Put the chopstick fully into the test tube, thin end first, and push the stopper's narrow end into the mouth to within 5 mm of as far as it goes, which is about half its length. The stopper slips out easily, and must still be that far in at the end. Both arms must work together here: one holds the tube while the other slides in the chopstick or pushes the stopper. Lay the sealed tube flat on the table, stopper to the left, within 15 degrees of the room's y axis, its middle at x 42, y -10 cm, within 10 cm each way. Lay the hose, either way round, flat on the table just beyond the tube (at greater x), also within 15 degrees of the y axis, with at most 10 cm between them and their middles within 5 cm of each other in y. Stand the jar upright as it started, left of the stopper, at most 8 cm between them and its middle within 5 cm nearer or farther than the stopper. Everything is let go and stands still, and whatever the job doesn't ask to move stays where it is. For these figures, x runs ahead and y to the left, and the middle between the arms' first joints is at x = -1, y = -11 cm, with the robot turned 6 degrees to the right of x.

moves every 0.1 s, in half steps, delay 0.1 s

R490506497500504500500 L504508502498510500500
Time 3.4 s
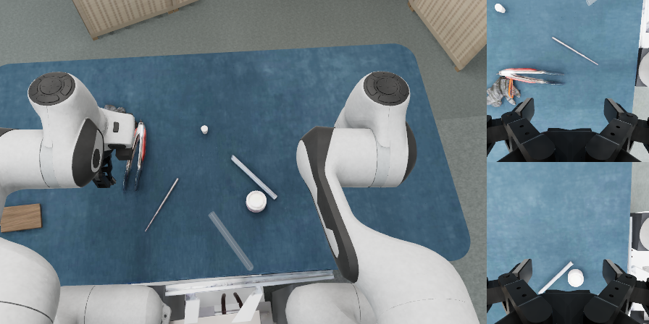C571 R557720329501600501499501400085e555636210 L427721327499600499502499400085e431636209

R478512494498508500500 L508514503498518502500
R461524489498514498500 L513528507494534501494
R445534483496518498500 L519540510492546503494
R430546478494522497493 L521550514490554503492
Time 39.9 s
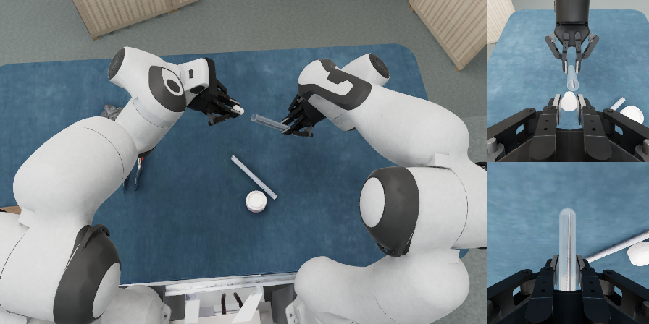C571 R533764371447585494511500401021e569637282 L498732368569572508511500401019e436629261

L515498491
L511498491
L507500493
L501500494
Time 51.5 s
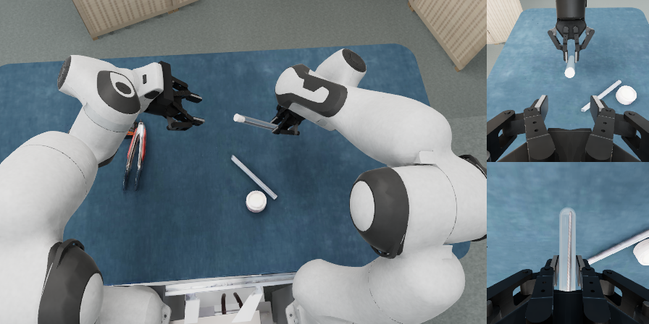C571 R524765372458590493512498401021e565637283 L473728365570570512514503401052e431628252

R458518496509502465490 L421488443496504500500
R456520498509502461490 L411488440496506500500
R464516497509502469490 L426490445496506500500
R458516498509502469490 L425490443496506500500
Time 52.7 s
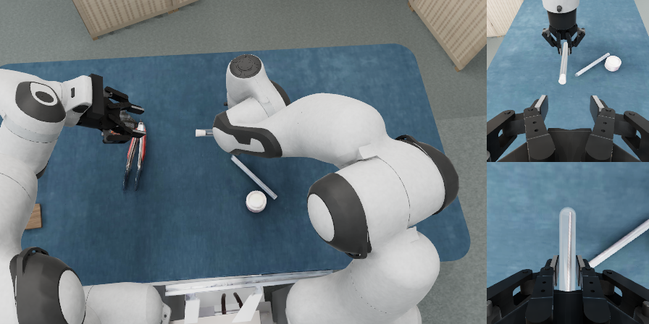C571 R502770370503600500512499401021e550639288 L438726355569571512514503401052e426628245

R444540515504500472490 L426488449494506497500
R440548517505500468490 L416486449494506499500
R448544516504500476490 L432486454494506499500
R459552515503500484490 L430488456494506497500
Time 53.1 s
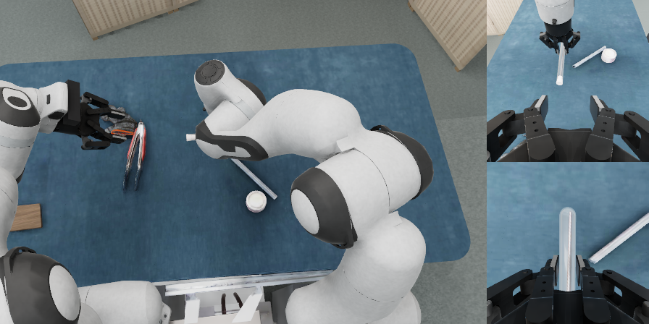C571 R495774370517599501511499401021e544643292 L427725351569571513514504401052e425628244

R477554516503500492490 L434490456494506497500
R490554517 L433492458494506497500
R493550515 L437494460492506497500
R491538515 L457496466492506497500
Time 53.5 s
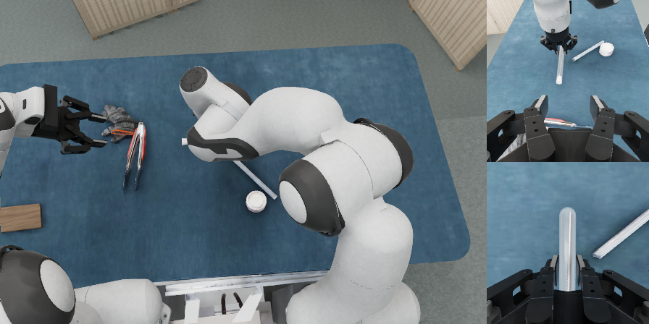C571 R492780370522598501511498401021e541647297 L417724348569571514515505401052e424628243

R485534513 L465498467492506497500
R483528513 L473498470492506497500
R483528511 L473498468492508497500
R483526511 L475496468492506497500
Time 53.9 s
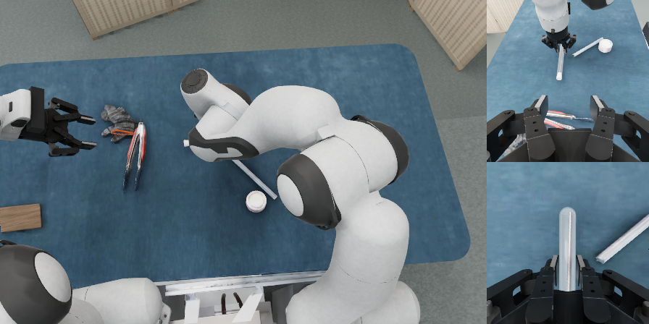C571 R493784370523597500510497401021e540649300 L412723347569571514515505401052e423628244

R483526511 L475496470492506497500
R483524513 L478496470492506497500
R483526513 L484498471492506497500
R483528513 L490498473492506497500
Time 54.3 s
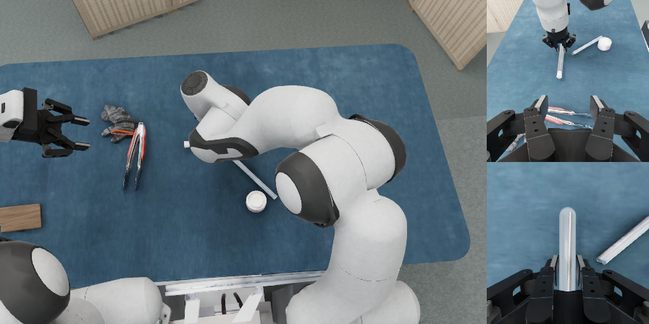C571 R493786370523597500510497401021e540650301 L408723346569571514515505401052e423628245

R483526511 L494498473492506497500
R483520511 L496498474492506497500
R483516511 L498498472492506497500
R483512511506498501490 L498498472492506497500
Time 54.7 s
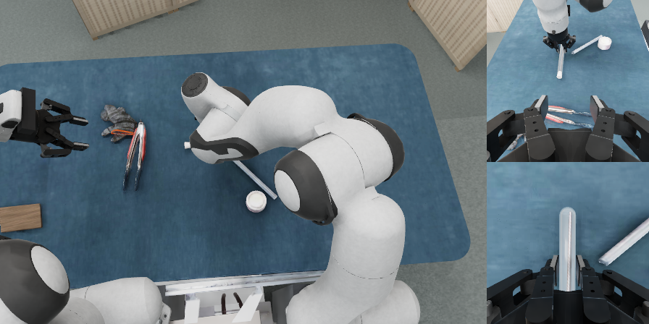C571 R493788370523597500510497401021e540651302 L408723346569571513514504401052e423628246

R483512511506498501490 L498498478494506497500
R483512511506498501490 L498498482494504497500
R485512509 L497498484494504497500
R485512509 L497498484494504499500
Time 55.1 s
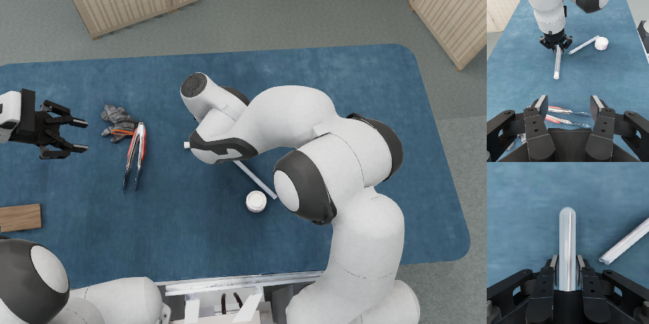C571 R492788370523597500510498401021e539651302 L408723345570571512513503401052e423628246

R487510509 L497498484496504500500
R487510509 L500498482
R487510509 L500498482
R487510509 L500498482
R487510509 L499498484
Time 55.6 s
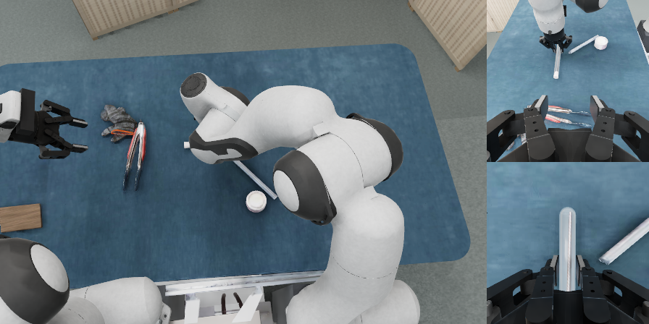C571 R492788370523597500510498401021e539652302 L407723345570571511513503401052e422628246

R485510509 L499498484
R490510505 L499496486
R494506503 L501496486
R498504504 L501496488
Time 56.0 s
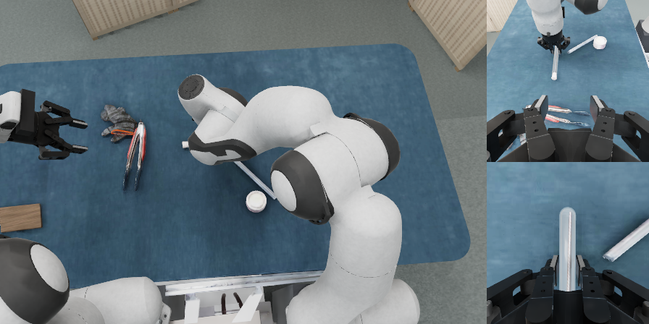C571 R491788371523597502511500401021e538652302 L407723344570571511513503401052e422628246

R500504502 L501496488
R500504502 L501496488
R500504502 L501496488
R500504502 L501496488
R500504502 L499496490
R500504500 L499496494
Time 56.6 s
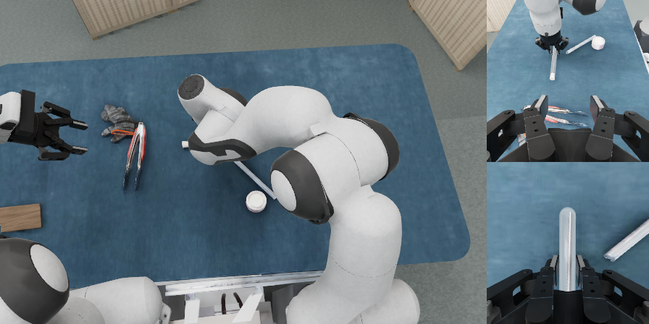C571 R491788372523597502511500401021e538652302 L407723344570571509512502401052e422628246

R500504500 L500498496
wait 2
R500504498
R500506498
R500506498
R500506498
R500506498498500500525
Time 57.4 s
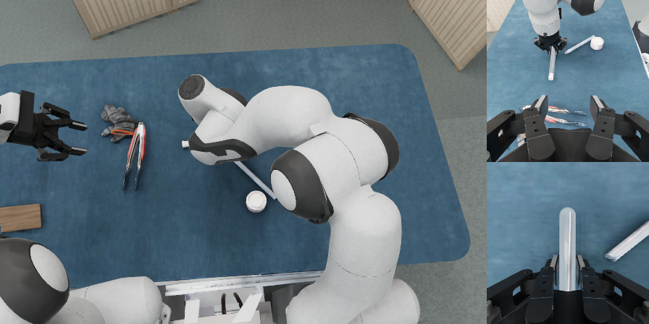C571 R491789372523597503511500401021e538652303 L407723343570571509511501401052e422628246

R500504498498500500525
R500504498498500500525
R500502500500500500517
R498496502500500500509
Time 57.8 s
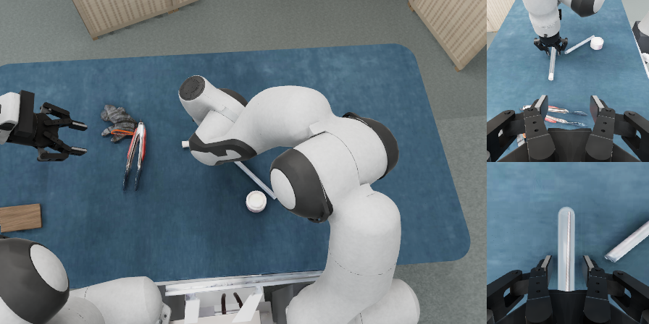C571 R491790371523597502511499401041e538653303 L407723343570571509511501401052e422628246

R498494502
R498492502
R498492502
R498492502
R498492502
R500492502
R500492500
R500474500
R500454500
R502416496
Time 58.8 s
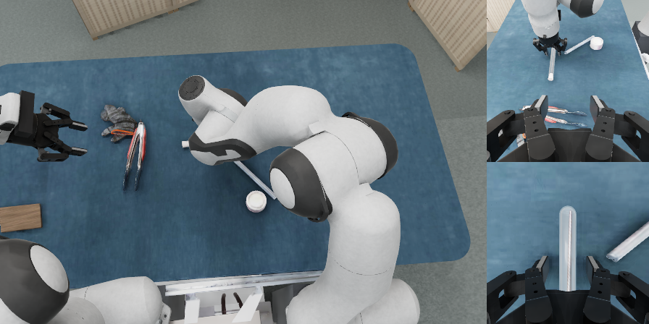C571 R490790372523597502511500401046e538653303 L407723343570571509511501401052e423628246

R505380488500502500500
R519370466500516504500
R535376445501528508500
R553408426503538510500
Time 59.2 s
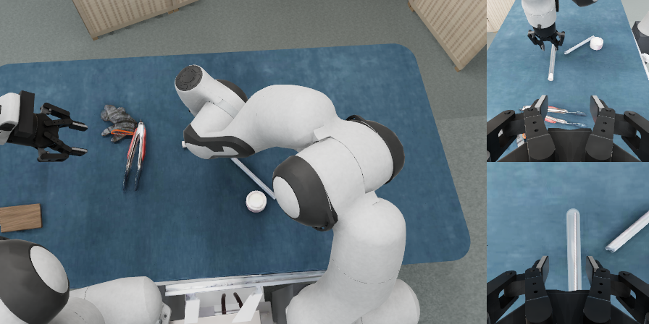C571 R489778374521598504506503400046e539648298 L408723343570571509511501401052e423628245

R564440411503546510500
R564466407503548512496
R558482407503550514500
R556486408503550514495
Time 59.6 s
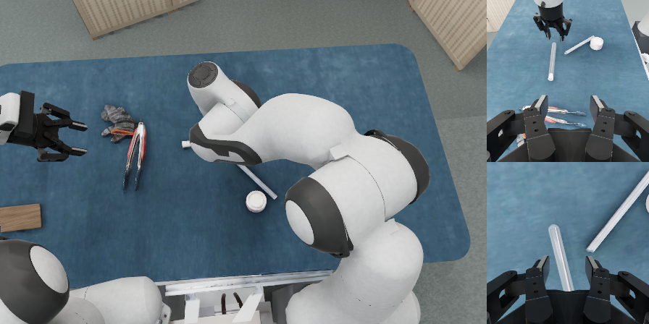C571 R495770367516599502484504401043e543640288 L408723343570571509511501401052e423628245

R556486410505550514500
R556484412505552514500
R556482414505552512500
R556486414503552512500
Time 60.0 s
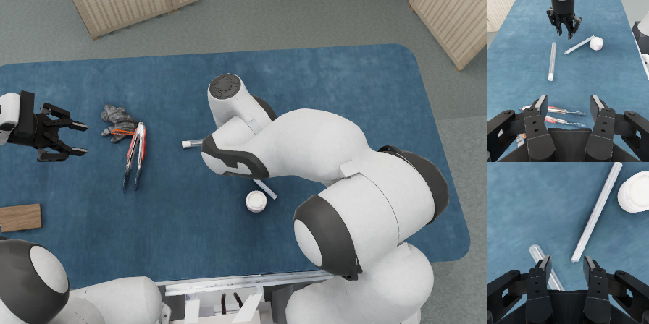C571 R501771358509600500460503409040e545635279 L408723343570571509512501401052e423628245

R556492414503552512500
R551512424503544510500
R546526434503534506500
R539534445502526504500
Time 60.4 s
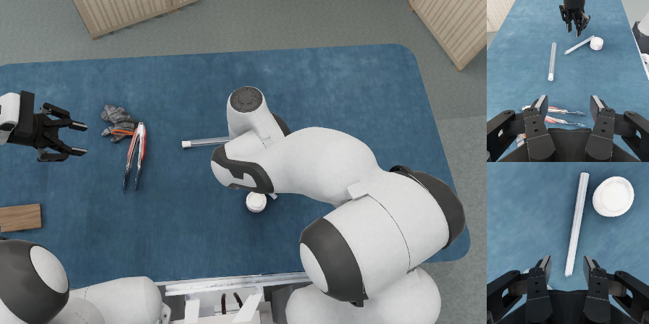C571 R506771349503600499439501421040e546632272 L408723343570571509512501401052e423628245

R530534454500520504500
R523524464500516504500
R516522473500510504500
R512520481500508502500
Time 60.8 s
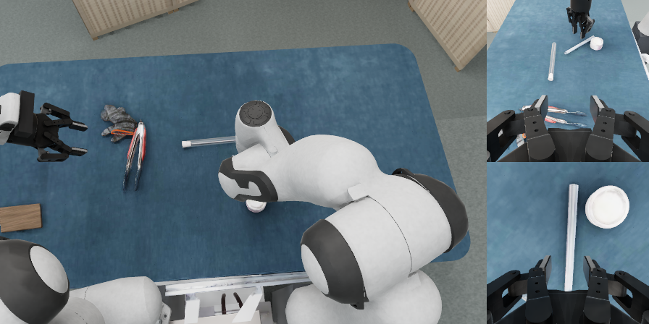C571 R509776345501600500432501426040e547632271 L408723343570571509512501401052e423628245

R512522483
R511526485
R511528485
R513528487
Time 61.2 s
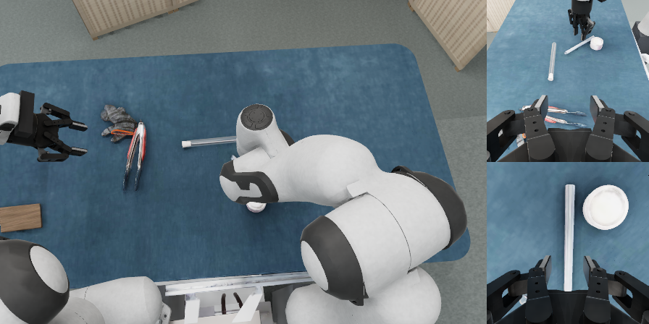C571 R509778344501600500431500428040e547632273 L408723343570571509512501401052e423628245

R513524487
R515516489
R513512489
R513506491
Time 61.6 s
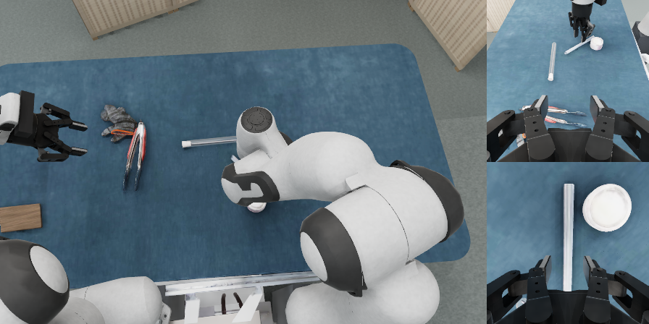C571 R509780343500600499430500428040e547633275 L408723343570571509512501401052e423628245

R513506491
R513504491
R513504491
R513504491
R513504491
R513504491
R513504491
R509504491
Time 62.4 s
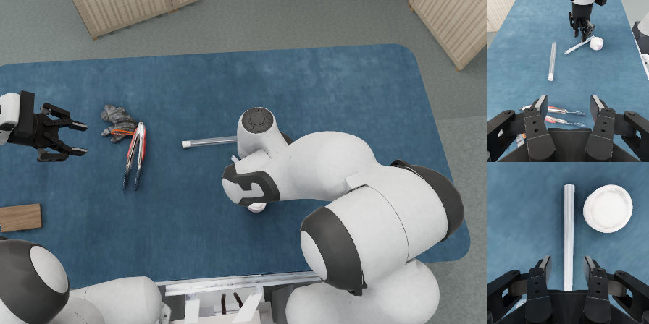C571 R510781343500600499430500429040e547633275 L408723343570571509512501401052e423628245

R505502492
R500498496
R498496498
R498496498
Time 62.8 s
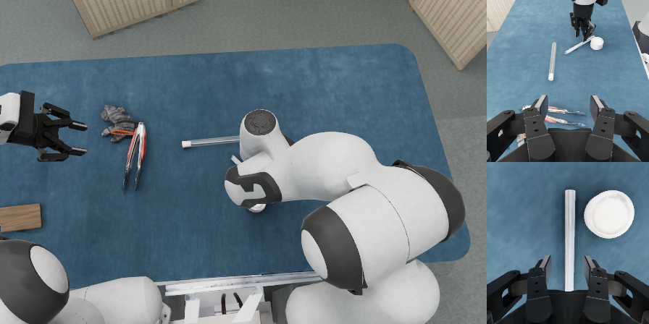C571 R511782342500600499430500429040e547633275 L407723343570571509512501401052e423628245

R498496498
R498496498
R498496498
R498496500
R498496500
R498496500
R498496500
R498496500
R498496500
R500496500
R500496500
R502496500
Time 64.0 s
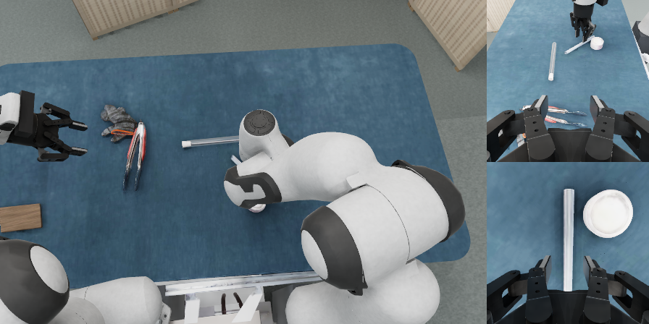C571 R511782342500600499430500429040e547633275 L407723343570571509512501401052e423628245

R502496500
R500518498
R500540496500502500500
R498554496
R498564496
R498560498
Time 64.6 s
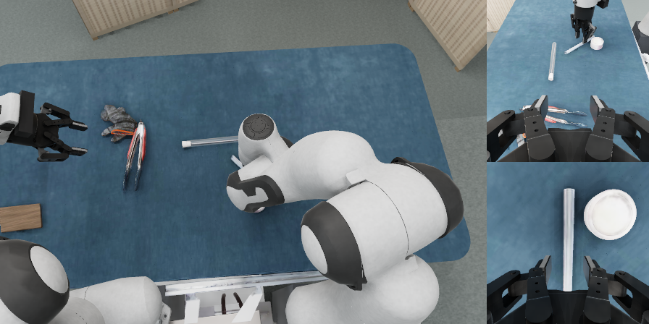C571 R511784342501600501430501428040e547634277 L407723343570571509512501401052e423628245

R498550500
R496536504
R493522507
R493514509
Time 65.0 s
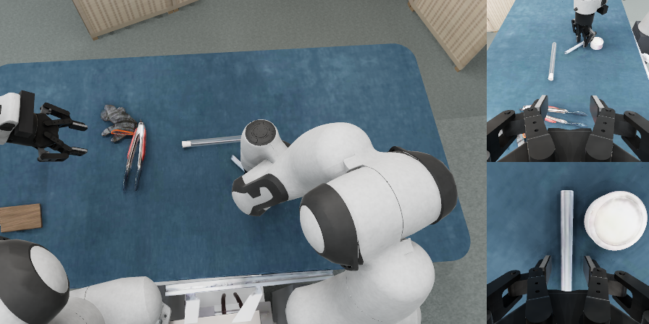C571 R511790340500600500430500429040e548637283 L408723343570571509512501401052e423628245

R493510511
R493510509
R495510510
R495510510500502500460
R495510510500502500460
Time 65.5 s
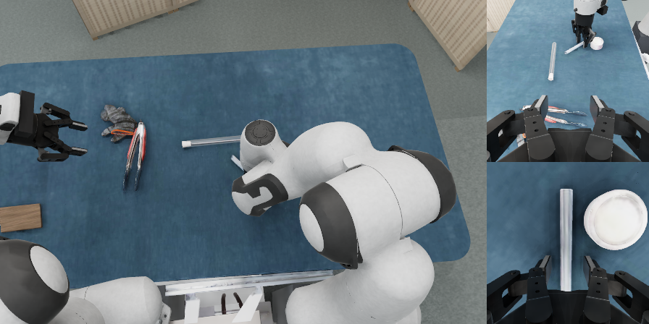C571 R511790340500600500430500429038e548637283 L407723343570571509512501401052e423628245

R495510508500502500463
R495512508500502500472
R497512506498502500481
R497512506498502500487
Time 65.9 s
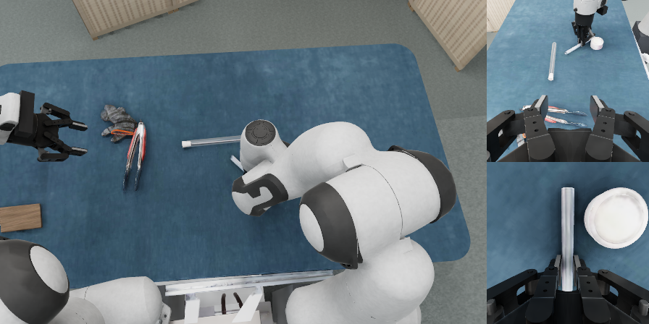C571 R511790341500600500430500429013e548637283 L407723343570571509512501401052e423628245

R497512506498500500487
R497512506498500500487
R497512506
R497512506
R497512506
R497512506
R497490506
R497470506
R488434521498492500490
R479398534498482498490
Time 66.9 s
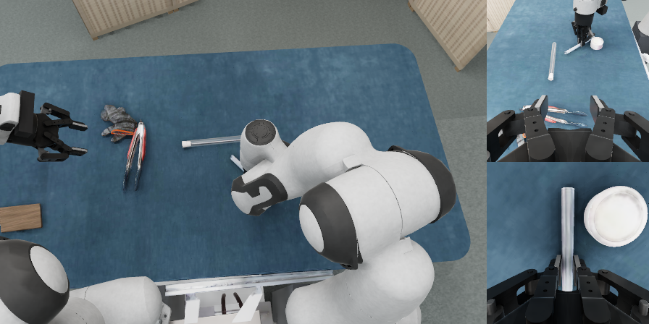C571 R510789341499600500430499429013e547636282 L407723343570571509512501401052e423628245

R471400556498470496490
R462416569500462496490
R467446557498466498490
R463476559494462499490
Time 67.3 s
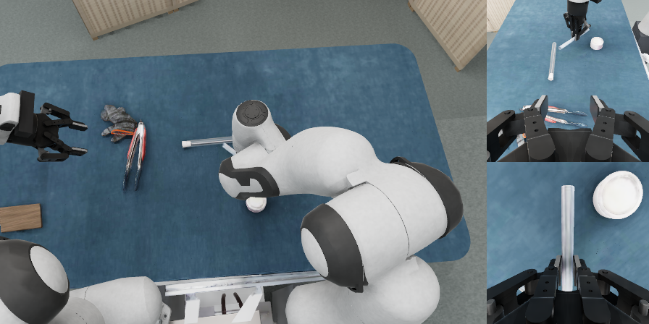C571 R505777350500600503440502420013e547634277 L407723343570571509512501401052e423628245

R460494565492458499490
R465504557492464499490
R458510567492462499490
R452510572492458499490
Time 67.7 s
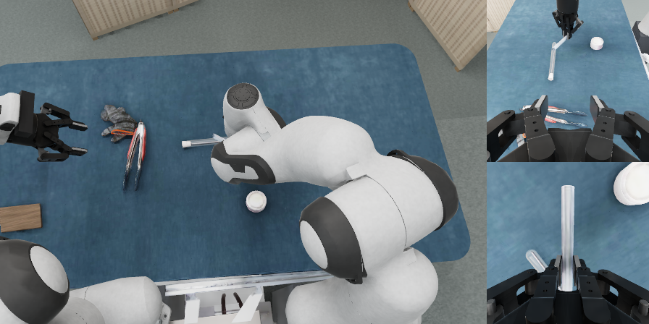C571 R501773358500600503455503411013e547635280 L407723343570571509512501401052e423628245

R456510563492464499490
R452508570492460499490
R449506574492456497490
R454506562494462497490
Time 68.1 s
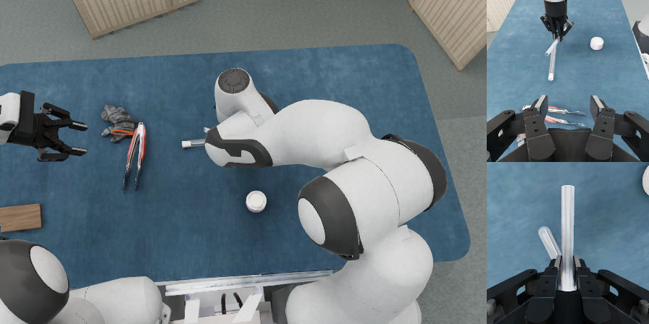C571 R495774367500600503472502404013e547640288 L407723343570571509512501401052e423628245

R450506570494462499490
R445506574494458497490
R454506562494464497490
R452526564494464497490
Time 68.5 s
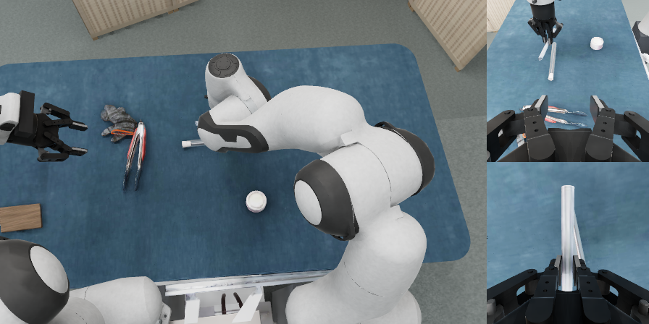C571 R489773377500600503490503401013e546645295 L407723343570571509512501401052e423628245

R455542560492464497490
R459550557492466497490
R468558543492476497490e475562556
R479558530494484497490e474552544
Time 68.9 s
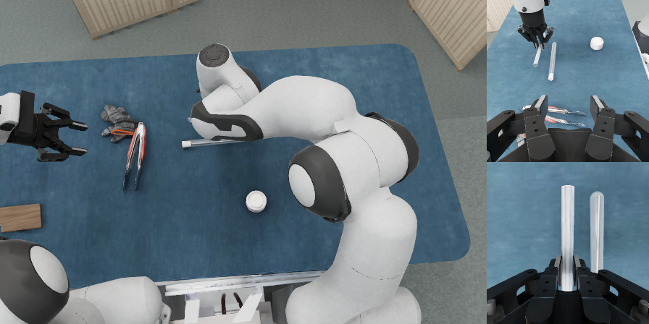C571 R484777384499600502505502400013e545651303 L407723343570571509512501401052e423628245

R488552519496490498490
R491540513496492498490
R493530513498494498490
R493524515
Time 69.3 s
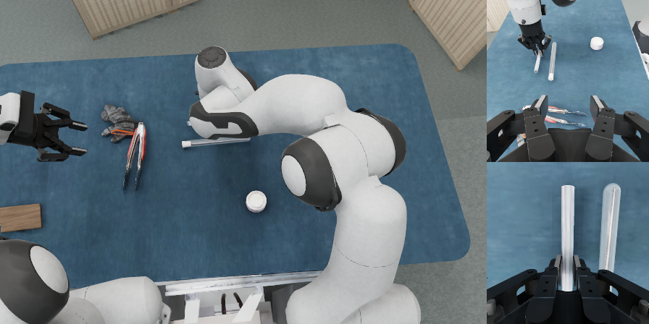C571 R483785385500600499509499400013e543657308 L407723343570571509512501401052e423628245

R495522516
R493522515
R493522513
R493524513
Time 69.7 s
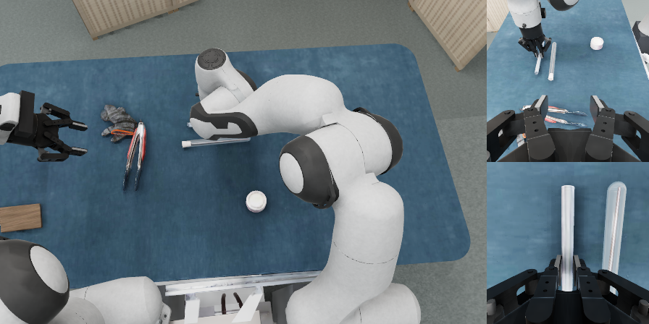C571 R483787386500600499510499400013e543658309 L407723343570571509512501401052e423628245

R493518513
R493512513
R493508513
R495504514
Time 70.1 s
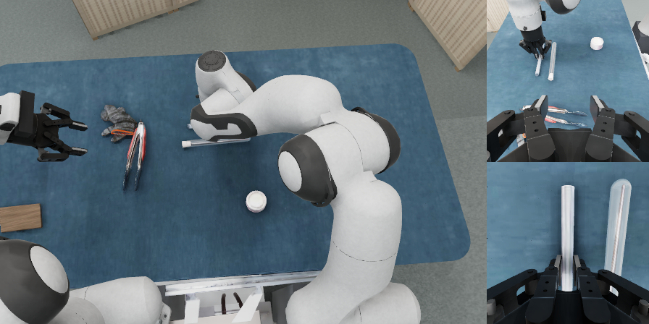C571 R483790386500600499510499401013e542660310 L407723343570571509512501401052e423628245

R495504512
R497504508
R497504508
R497504506
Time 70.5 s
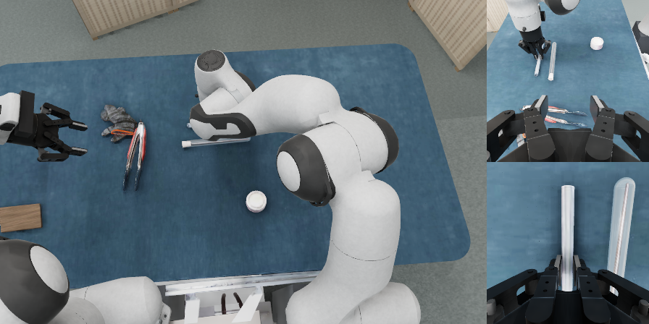C571 R482790386500600499510499401013e542660310 L407723343570571509512501401052e423628245

R497502506
R497502506
R497502506
R497502506
R497502506
R497502506
R498502504
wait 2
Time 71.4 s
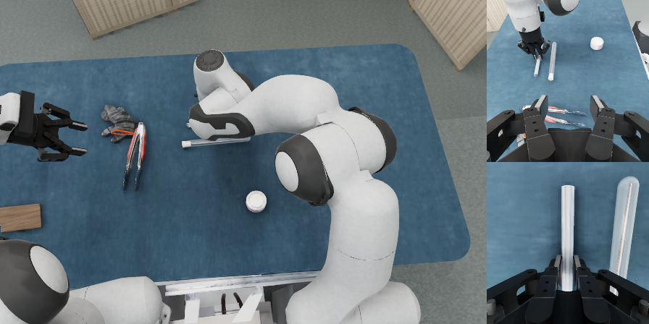C571 R482790387500600500511500401013e541660310 L407723343570571509512501401052e423628245

hold
hold
R502500500500500500531
R502500500500500500531
R500500500500500500531
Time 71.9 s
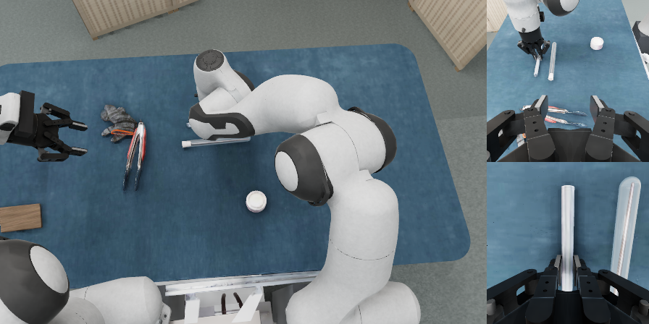C571 R482790387500600500511500401018e541661310 L407723343570571509512501401052e423628245

R500500498500500500522
R500500498500500500514
R500500498500500500505
hold
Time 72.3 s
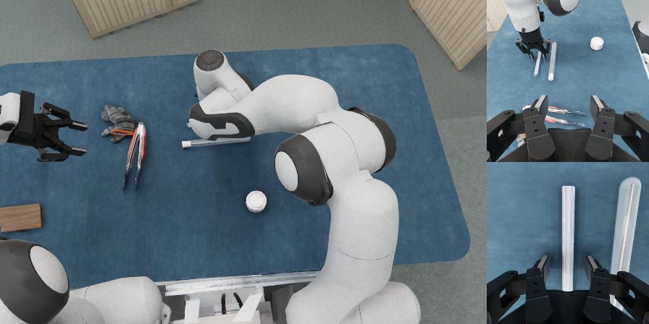C571 R482790387500600500511500401044e541661310 L407723343570571509512501401052e423628245

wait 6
R500480498
R500460498
R502420496
R503382492
R518370457498500500505
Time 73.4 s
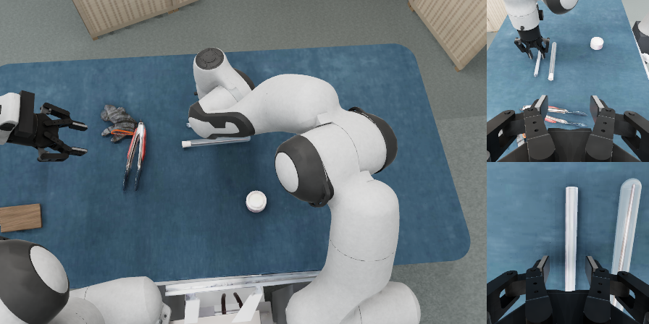C571 R482787388500600501512501401044e541659309 L407723343570571509512501401052e423628245

R535372423496500500505
R553410394496500500510
R565448375494500497507
R567474371494502497505
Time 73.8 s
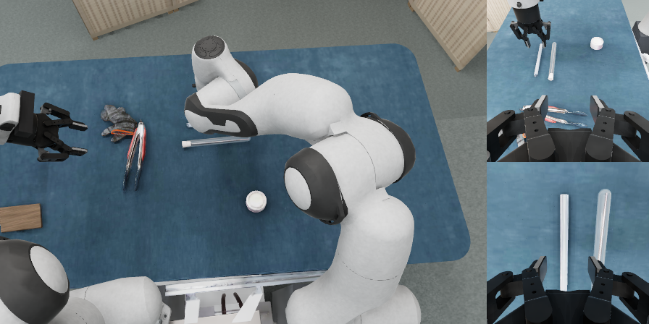C571 R483771383499600501512502401053e544649300 L407723343570571509512501401052e423628245

R563488375496502500506
R561490379500502500506
R560490383
R560486383502502500507
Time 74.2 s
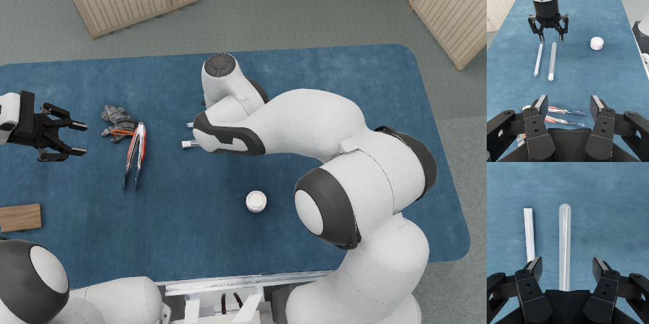C571 R490770369500600499512499401061e546641290 L407723343570571509512501401052e423628245

R560484385502502500507
R562484387502502500505
R564486387502502498506
R566488387502502498506
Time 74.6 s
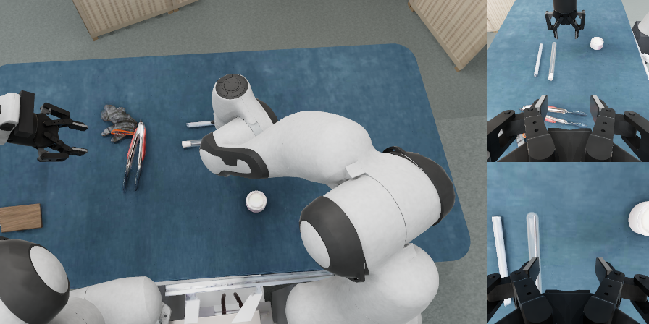C571 R496770355499600498512499401069e547635278 L407723343570571509512501401052e423628245

R566490389
R566490391504502498506
R568492391504502496506
R567494395506502497505
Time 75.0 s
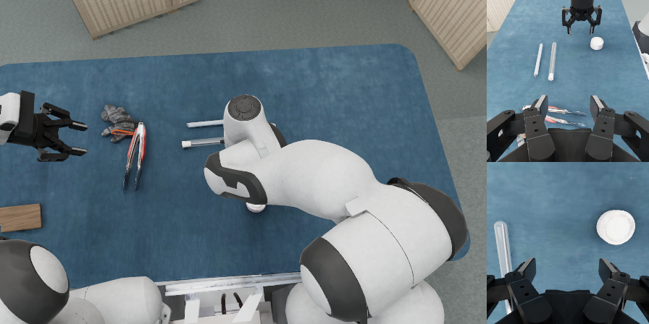C571 R502769341498600497512497401078e545631265 L407723343570571509512501401052e423628245

R553494420506500497500
R546508430506500497500
R539518441504502496500
R537528445
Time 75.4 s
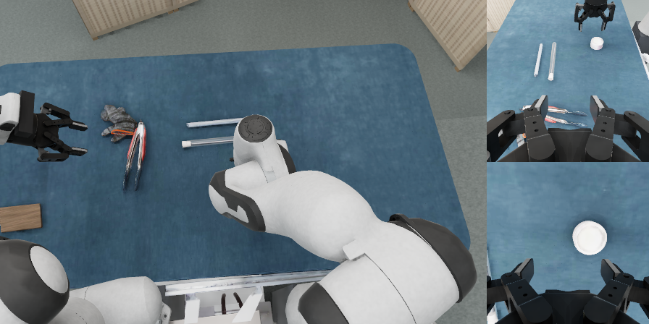C571 R507769331499600499513499401081e544629253 L407723343570571509512501401052e423628245

R533530449
R530526454
R523518466
R518516473
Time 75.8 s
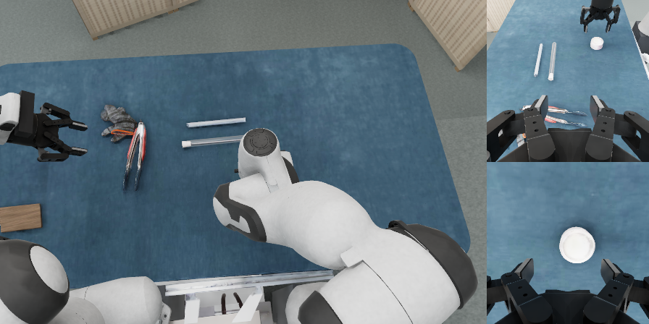C571 R510773326500600498512498401081e544629251 L407723343570571509512501401052e423628245

R516516479
R516520481
R514524481
R512528481
